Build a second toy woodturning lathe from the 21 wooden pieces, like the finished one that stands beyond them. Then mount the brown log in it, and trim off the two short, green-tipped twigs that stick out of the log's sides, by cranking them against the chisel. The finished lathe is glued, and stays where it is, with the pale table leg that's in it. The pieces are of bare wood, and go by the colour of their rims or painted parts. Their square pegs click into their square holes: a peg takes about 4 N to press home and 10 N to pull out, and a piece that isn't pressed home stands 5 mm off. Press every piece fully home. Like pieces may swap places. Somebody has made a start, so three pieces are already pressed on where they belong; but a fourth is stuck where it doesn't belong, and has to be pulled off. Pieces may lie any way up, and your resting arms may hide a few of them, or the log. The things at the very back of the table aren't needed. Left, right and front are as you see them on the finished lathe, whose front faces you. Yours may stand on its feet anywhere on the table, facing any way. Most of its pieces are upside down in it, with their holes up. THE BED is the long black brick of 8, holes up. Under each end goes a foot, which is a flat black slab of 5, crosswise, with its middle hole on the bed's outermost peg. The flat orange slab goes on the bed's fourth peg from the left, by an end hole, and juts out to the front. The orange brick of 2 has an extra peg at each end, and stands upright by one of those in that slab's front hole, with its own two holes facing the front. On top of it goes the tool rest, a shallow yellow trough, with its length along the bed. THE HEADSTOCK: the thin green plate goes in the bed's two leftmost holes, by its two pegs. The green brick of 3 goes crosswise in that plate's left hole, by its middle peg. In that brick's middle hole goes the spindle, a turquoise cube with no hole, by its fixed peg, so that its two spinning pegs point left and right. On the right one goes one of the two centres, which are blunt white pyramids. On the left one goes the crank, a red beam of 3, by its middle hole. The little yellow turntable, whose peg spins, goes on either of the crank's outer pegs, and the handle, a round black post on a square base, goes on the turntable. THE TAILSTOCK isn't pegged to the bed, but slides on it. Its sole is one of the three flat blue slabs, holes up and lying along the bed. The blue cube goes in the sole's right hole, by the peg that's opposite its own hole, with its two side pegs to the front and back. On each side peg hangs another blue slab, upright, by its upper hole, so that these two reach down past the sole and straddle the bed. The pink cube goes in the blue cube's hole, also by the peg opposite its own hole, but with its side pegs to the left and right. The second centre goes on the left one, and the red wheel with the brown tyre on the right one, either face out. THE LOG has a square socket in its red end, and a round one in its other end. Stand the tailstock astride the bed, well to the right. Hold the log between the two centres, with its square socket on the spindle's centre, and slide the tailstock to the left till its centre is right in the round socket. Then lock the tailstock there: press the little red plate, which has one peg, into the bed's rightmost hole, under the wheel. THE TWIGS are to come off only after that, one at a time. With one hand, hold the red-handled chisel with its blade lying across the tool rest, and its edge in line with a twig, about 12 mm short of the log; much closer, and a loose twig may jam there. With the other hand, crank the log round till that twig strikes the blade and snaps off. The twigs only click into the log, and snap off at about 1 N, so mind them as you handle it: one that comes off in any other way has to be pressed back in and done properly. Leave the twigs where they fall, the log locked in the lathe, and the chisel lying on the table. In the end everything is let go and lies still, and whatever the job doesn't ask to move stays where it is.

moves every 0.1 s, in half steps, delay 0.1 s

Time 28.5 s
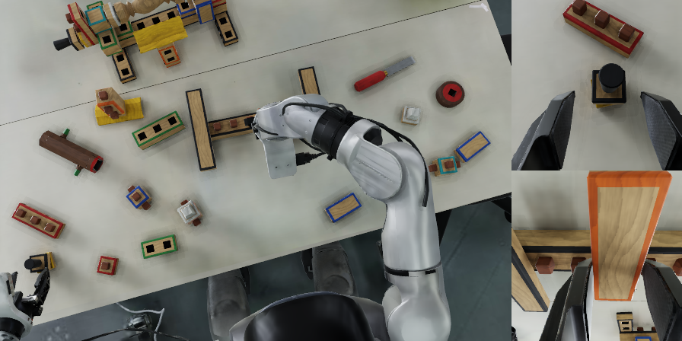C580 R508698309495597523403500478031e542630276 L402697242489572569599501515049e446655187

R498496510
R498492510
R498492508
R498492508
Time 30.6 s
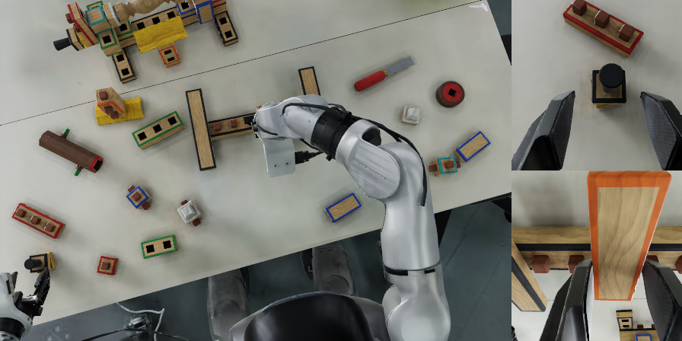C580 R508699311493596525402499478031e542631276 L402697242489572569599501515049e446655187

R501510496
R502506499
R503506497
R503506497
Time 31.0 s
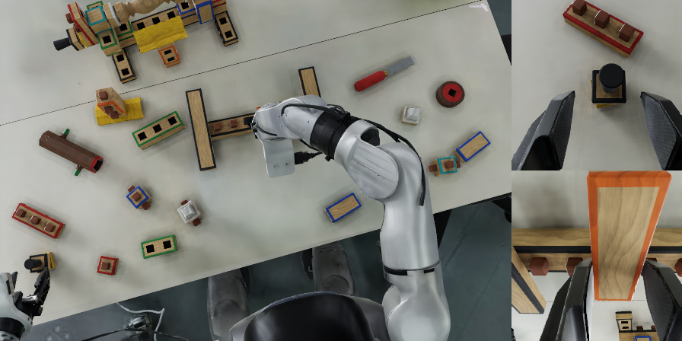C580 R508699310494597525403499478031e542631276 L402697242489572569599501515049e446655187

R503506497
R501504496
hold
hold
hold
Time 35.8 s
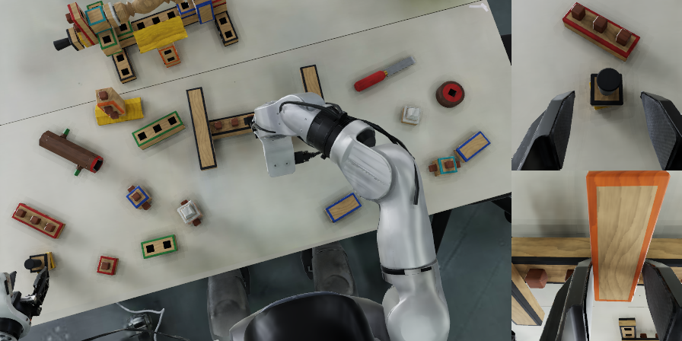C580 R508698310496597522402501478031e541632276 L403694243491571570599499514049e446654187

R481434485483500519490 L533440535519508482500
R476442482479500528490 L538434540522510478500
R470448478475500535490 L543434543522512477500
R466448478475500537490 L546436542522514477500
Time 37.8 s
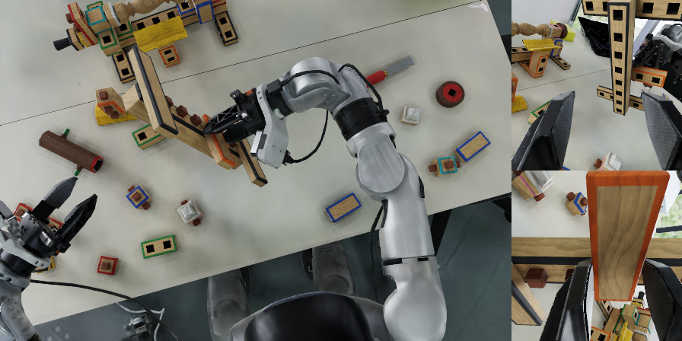C580 R483665295415541468451415519031e545646278 L443653276563504577571456445049e440655203

R467456476471500544490 L560494531516526485500
R470458478476500541490 L559500529515524487500
R478464482482500533490 L550504522513520491500
R481470485485498527490 L539506520507514496500
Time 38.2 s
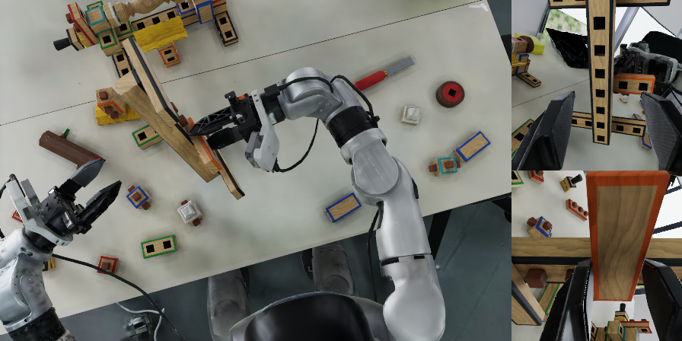C580 R478660292409521465468410530031e544649277 L451652280572492569560456433049e440658208

R487476487487498521490e491520494 L533506518504508499500
R490478489487498520490 L529504517
R495480495492500517490 L525502516
R492484490492498515490 L521498513504504499500
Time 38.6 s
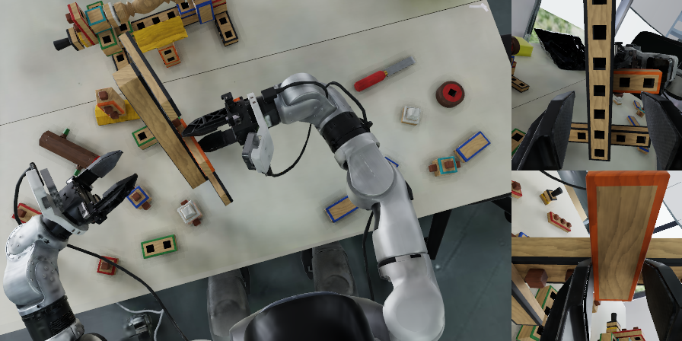C580 R476657291407509464477410537031e543652276 L457653283575490566556457430049e441661211

R494486490493498513490 L520498513504504499500
R494486490493500513490 L520500513
R494486490493500513490 L520500513502504500500
R495492488494498509490e497512497 L518498511
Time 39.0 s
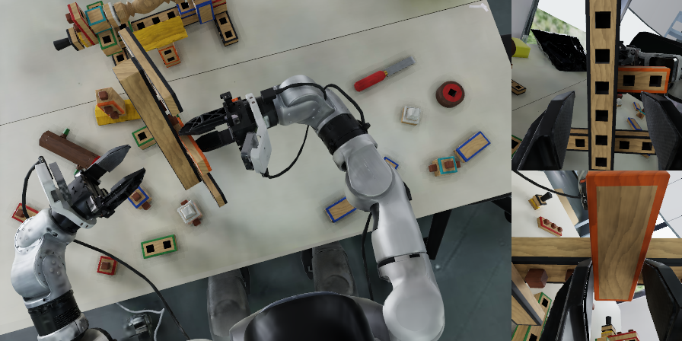C580 R475655291406504466482410539031e542652276 L459653285575489565555457429049e441662213

R495494488496496507490e489512495 L513498505
R496490491496496507490e489510495 L508498502
R498492493498496508490 L508496502
R499492494499498506490 L506496501e504510509
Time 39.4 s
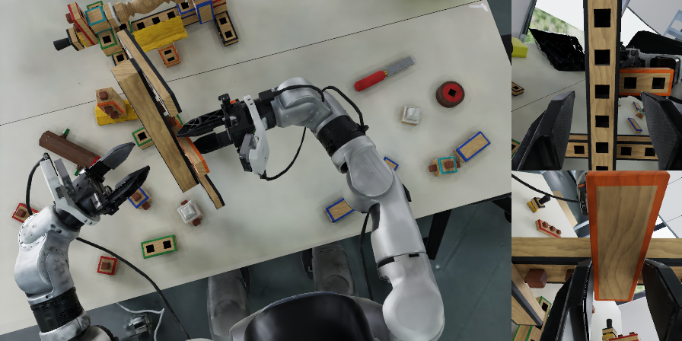C580 R474656290406503465482410540031e542653276 L460654286576489564555457428049e441663214

R501490494498498508490e500502500 L506496501
R501494494 L504496501
R496502491 L502496500
hold
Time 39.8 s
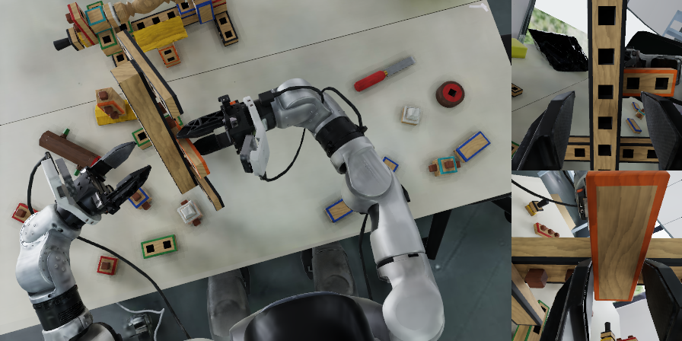C580 R474655289407501464484410540031e542654276 L460653286576488564554458428049e442664214

hold
hold
hold
hold
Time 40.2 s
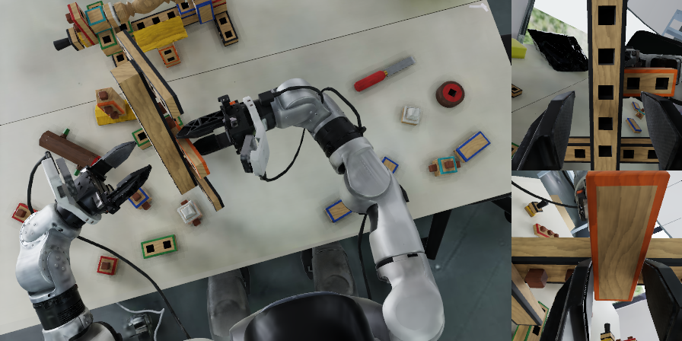C580 R474655290407500464484410541031e541654275 L461653286576489564554458427049e442664215

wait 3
L507500506502500499500
L514502512
L519502517500500498500
L520504519
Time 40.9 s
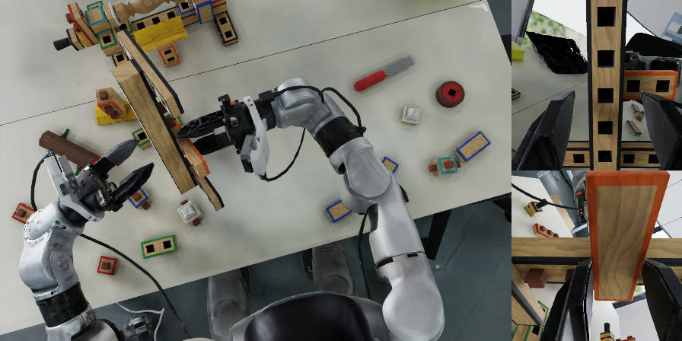C580 R474655290407500464484410541031e541654275 L462653288576487564554458427049e442665216

L521504517
L521504515
L514502510
L512502509
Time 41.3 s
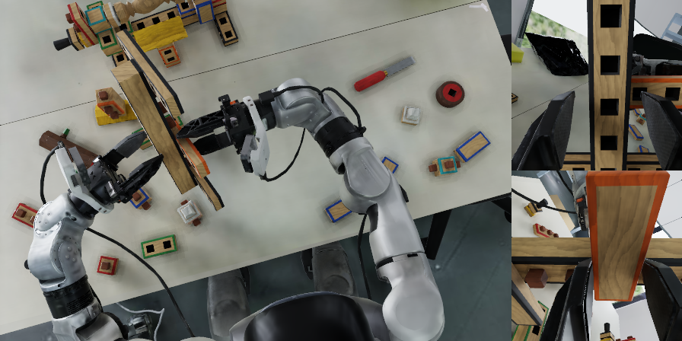C580 R474655290407500464484410541031e541654275 L465653290576487564554458427049e443666218

L512502509
L514500510
L516500510
L516500510
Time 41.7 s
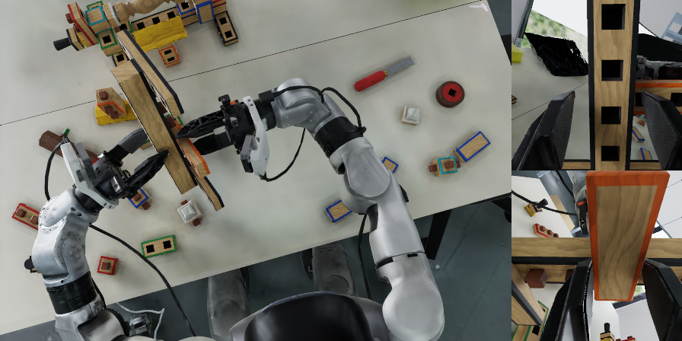C580 R474655290407500464484410541031e541654275 L467653292576487564554458427049e443666219

L513500507
L511502507
L507502504500502498460
L506500501500502498460
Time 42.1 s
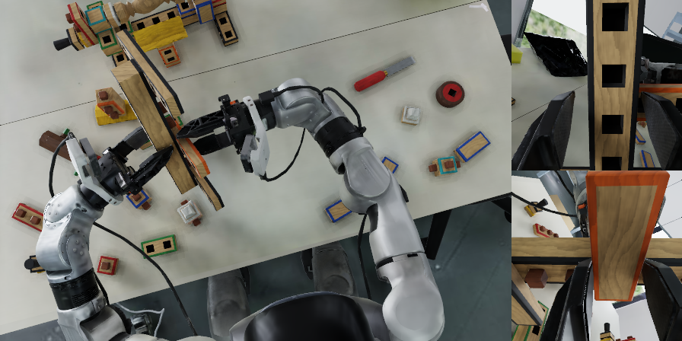C580 R474655290407500464484410541031e541654275 L469653293576487564554458427043e444667220

L502500500500500500464
L502500500500500500469
L502500500500500500469
L502500500500500500469
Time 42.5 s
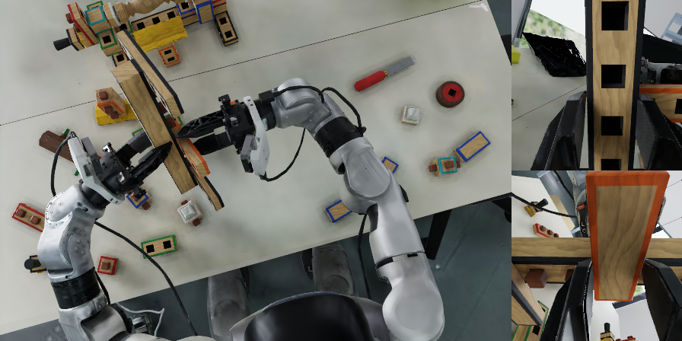C580 R474655290407500464484410541031e541654275 L469653293576487564554458427031e444667220

hold
hold
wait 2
R499500498500500500521
R499500498500500500521
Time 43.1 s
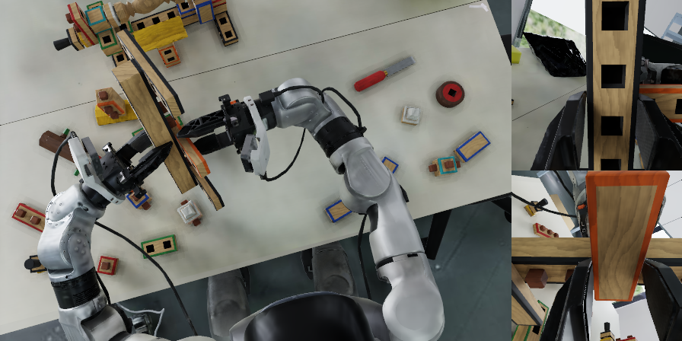C580 R474654290407499464485410541034e542654276 L469653294576487564554458427031e444667220

R499502498500500500516
R500514498502500492500
R500510500 L498496500
R500508498e496502499
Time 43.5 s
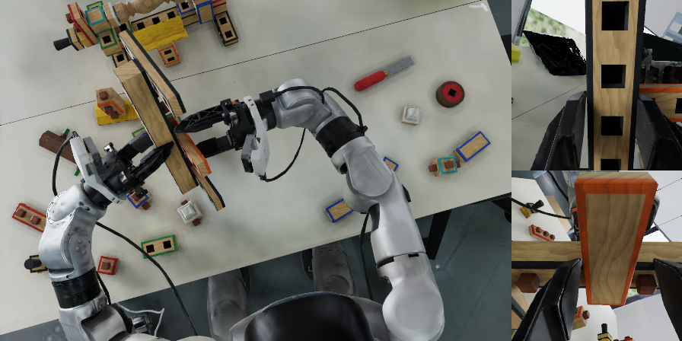C580 R474654289407499464485410541050e542654276 L469653294576487564554457427031e444667220

R500502500
R507498506e496504499
R518502512e499506498
R529498517
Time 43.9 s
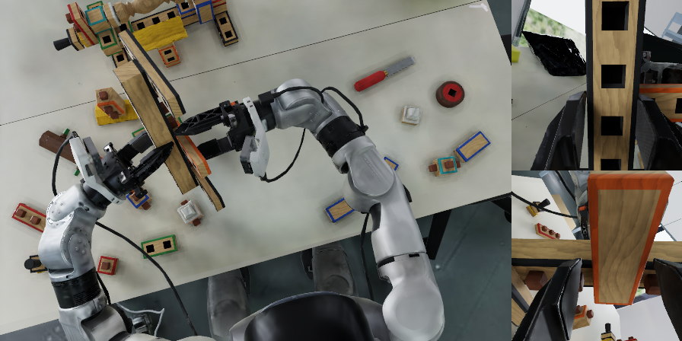C580 R475655289407501463483410540050e543654276 L469653293576487563553457427031e444667220

R537494517
R540492512
R540488503
R537488490 L502496517501504506490
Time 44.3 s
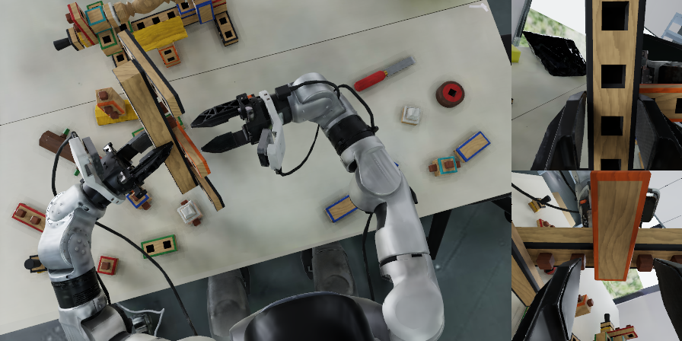C580 R482653293406499466486410541050e548654276 L469653293576487564553457427031e444666222

R532494479498500500500 L504494534499506514490
R530494476 L513506548495512528490
R531494474496500499500 L519522550489516536490
R532492477494502501500 L524534545488516540490
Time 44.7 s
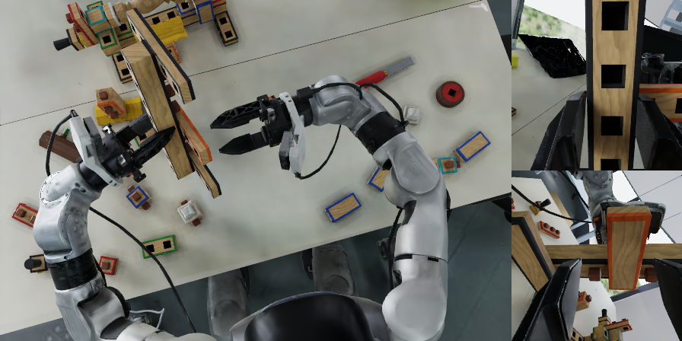C580 R489652290406499467486410541050e560651277 L472649301582495557553467422031e444661230

R536492480 L526540537486516542490
R533492481496502501500 L530542530488518542490
R535492484496504501500 L531538526490518543490
R536492486496504501500e546502480 L530542522490518543490
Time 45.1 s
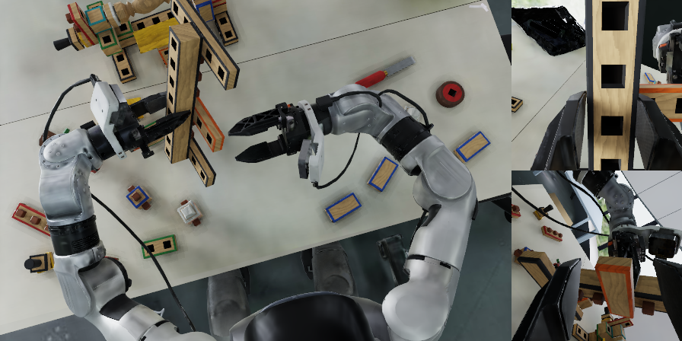C580 R495650288405499469487411544050e569649274 L477653307586518547551476417031e447653241

R537492484496504501500e544502478 L531542518490518543490
R538486487497504503500 L532542514492518543490
R540484489499506504500 L532542512492518543490
R548486489495508505500 L533542510494518544490
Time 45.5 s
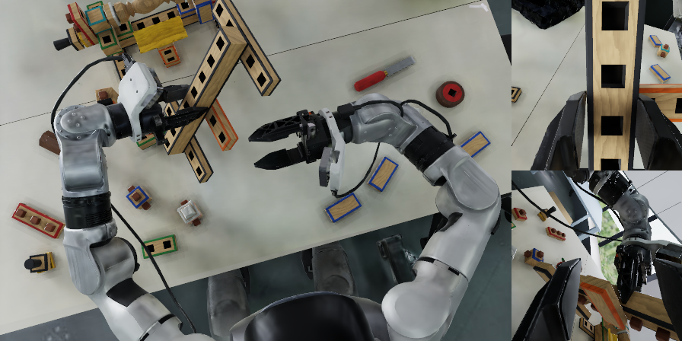C580 R501650286404499471487413547050e576648271 L483658309585538537546483413031e451648247

R557484487493508504500 L533542508494518544490
R568484490492512506500 L528540505495514538490
R576486492490514508500 L524536502496512534490
R578492494488514507500 L520532501496512532490
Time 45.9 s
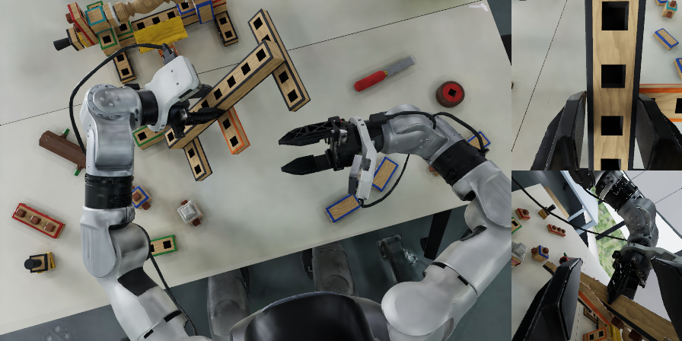C580 R514649284402498480491415552050e585645264 L489665310576559526538490408031e456645253

R575496506488514507500 L523530499497512530490
R576508516488516505500 L523530499497512530490
R578512527489520504500 L521532499497512530490e520480513
R568522543491518504500 L526532496498512533490e520480513
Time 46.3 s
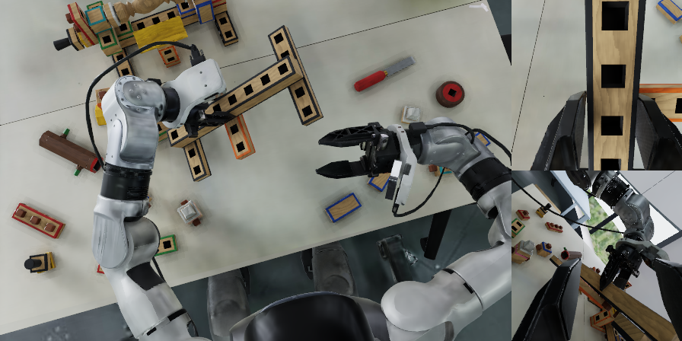C580 R527650285401494488498419559050e589645259 L494670309567572517530494405031e460644255

R554530556491516502500e493546502 L524538493497512530490
R549536563493516502500e486558509 L527540492497512530490
R536514546498514501500 L529546491498514534490
R521494526501510502500 L530554487498514541490
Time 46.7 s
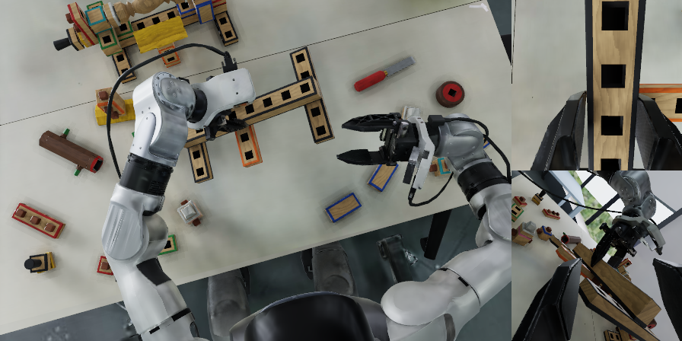C580 R534656294400492495503422562050e589651259 L499677307556582510522496403031e464643257

R511496507 L533562481498514541490
R507498504 L530564478500514541490
R507498504 L521552482500510533490
R507500504 L515554481502508527490
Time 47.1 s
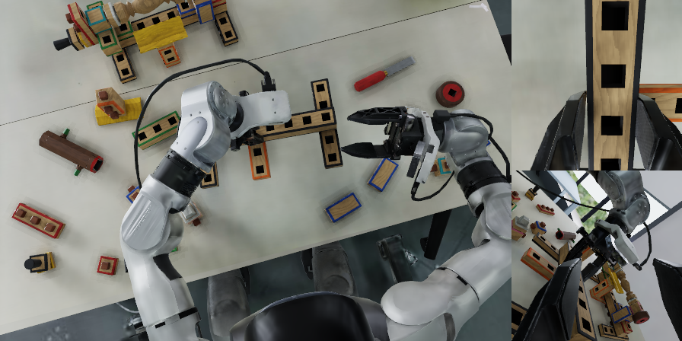C580 R535656295400492496504422562050e588652259 L506688302539592502512497401031e469644259

R505500503e504512493 L511554482503504521490
Re502514492 L511552482502504519490
L510540486503502515490
L504530493503502513490
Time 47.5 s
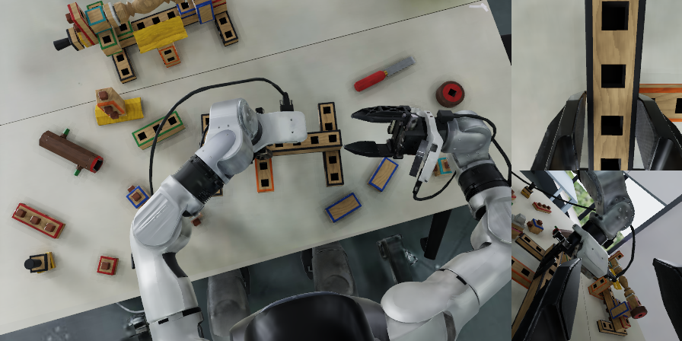C580 R536656295400492498505422563050e589653259 L509696297531595500508497400031e471647260

L498526500504500509490
R499504498 L497524505504500507490
L494522507505498505490
L496520509503498505490
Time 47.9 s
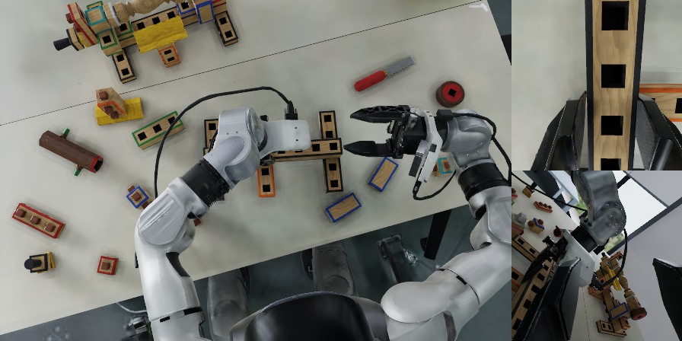C580 R536656295400493498504422562050e589653259 L510700296529596500507498400031e472649260

L496518509
L494518509503498505490
Re501514494 L494518507505498505490
Re501514494 L494514507505500505490
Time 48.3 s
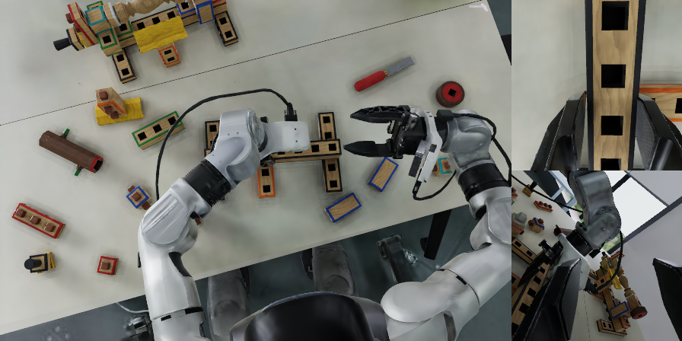C580 R536656295400492498505422563050e589653258 L510703296529596499508497400031e472651260

L496508507505500503490
R500494500 L497506505
L497504505
L497502505
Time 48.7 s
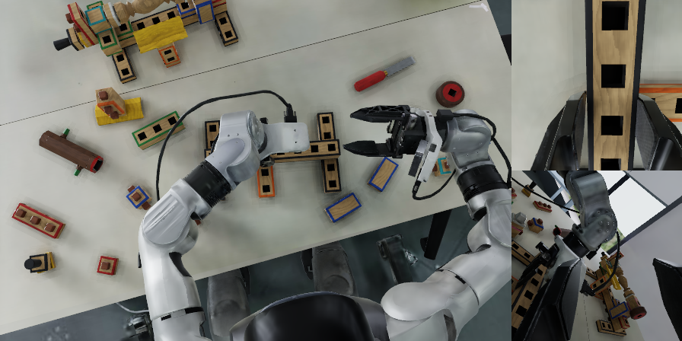C580 R536656295400492498504422562050e589654258 L510704297528596500508498400031e472652259

L497502505
L497502505
L497502503
hold
